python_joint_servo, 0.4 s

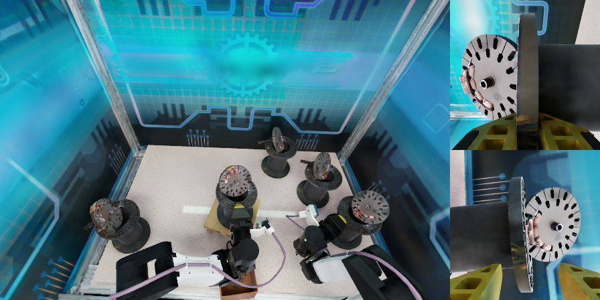R joints 24 91 15 77 81 -85, 287 -359 167, 54 -84 -1, -7 -6 100, 41. L joints -68 102 48 54 -75 90, 292 6 226, 99 12 0, 0 -1 -100, 13. Camera -59 43 895, 68 3 -73, 5 -100 1
right.servo_j([0.414, 1.590, 0.253, 1.348, 1.418, -1.476])
right.gripper.move(0.041)
left.servo_j([-1.191, 1.779, 0.840, 0.943, -1.314, 1.568])
left.gripper.move(0.013)

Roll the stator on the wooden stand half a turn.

right.servo_j([0.596, 1.201, 0.370, 0.539, 1.284, -0.587])
left.servo_j([-1.192, 1.785, 0.840, 0.928, -1.324, 1.572])
left.gripper.move(0.000)
